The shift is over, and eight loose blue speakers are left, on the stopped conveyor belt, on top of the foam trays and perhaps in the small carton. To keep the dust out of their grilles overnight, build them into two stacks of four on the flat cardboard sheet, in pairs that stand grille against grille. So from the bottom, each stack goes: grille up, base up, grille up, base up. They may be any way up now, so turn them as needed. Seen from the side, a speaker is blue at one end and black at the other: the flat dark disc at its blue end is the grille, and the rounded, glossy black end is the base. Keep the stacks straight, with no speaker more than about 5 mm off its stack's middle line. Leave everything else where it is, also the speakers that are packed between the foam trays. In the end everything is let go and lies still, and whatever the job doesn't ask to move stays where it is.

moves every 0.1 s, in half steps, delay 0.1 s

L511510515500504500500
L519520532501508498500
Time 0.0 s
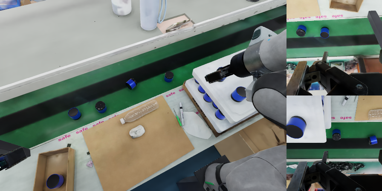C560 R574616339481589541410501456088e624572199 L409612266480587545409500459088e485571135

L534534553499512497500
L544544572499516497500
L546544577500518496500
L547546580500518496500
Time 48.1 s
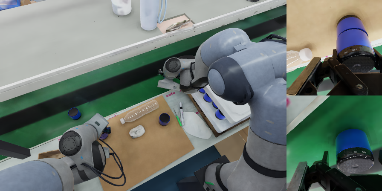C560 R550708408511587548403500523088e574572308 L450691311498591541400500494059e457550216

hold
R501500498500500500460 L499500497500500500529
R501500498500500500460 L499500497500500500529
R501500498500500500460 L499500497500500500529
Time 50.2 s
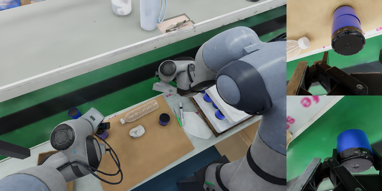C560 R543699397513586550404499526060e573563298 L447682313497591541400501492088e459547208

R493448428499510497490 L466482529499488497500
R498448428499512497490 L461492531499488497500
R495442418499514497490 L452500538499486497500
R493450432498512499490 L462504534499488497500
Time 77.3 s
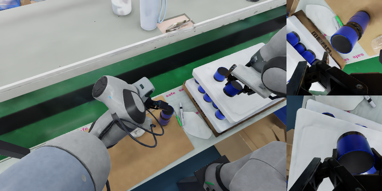C560 R604643339493599508432490573060e636564218 L523660325558580517420552530088e464549214

R410480502486526512490 L472472469491494464500
R408480503486526514490 L472470469491494464500
R412482504484526513490 L474470470493494465500
R411482506485526511490 L472468473494494463500
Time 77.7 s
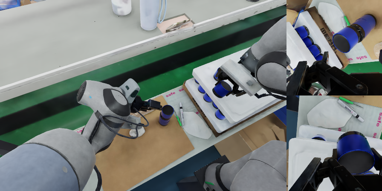C560 R590641337484599503442488580060e636563221 L519659323570570514429567523088e461549215

R408484507485528511490 L473466476493492460500
R410484508486526512490 L474468478495492461500
R407486511486526512490 L473470482495492461500
R403486514488528512490e474468548 L473470487495492461500
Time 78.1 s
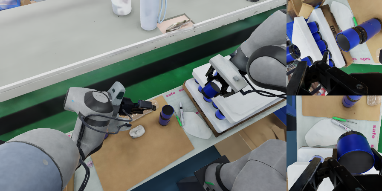C560 R577639335477597498452490587060e636560225 L514656320581558513441579515088e459549215

R405488515488526512490e473468545 L476472490495494461500
R402488516488526512490 L475474498495494459500
R402490516486528512490 L473476502494494456500
R404490517486528512490 L474478506494492456500
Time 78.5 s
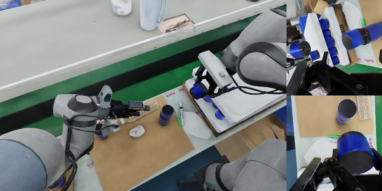C560 R563638333468595495463492593060e633558228 L509654318589545512454589508088e455550217

R401490515488528512490 L471476512494492456500
R399490514488528514490 L471472518495492455500
R401490513488526512490 L472468521496494457500
R400492511488526514490 L468466526497494455500
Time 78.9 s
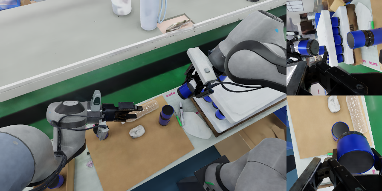C560 R549636333460591494475496597060e632556233 L503653317595529512471596500088e450553221

R398492512488528514490 L466466529497492455500
R400494511488528512490 L465466531496492457500
R399496508488528512490 L463466532494492456500
R396496505488530514490 L460466533493492454500
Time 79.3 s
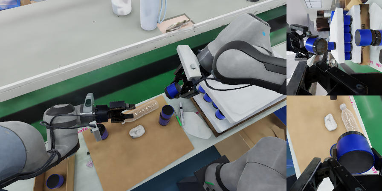C560 R535635332451587493486500599060e630554237 L498651318598513513488599495088e443556227

R401498504488528514490 L458464533492492456500
R400500502488528514490e466480536 L455466535491492455500
R400500502488528514490e461480536 L452464537491492455500
R403502503488528514490 L454464537490492457500
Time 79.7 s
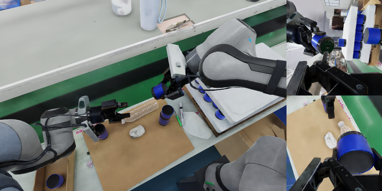C560 R521634330443582494498505600060e627552241 L492650319599495514506599489088e436562233

R401506504488528512490 L452464537491492455500
R400510506489526511490 L452462537491492455500
R404512506492524510490 L455464535492492458500
R427510509493518506490 L464468530494492467500
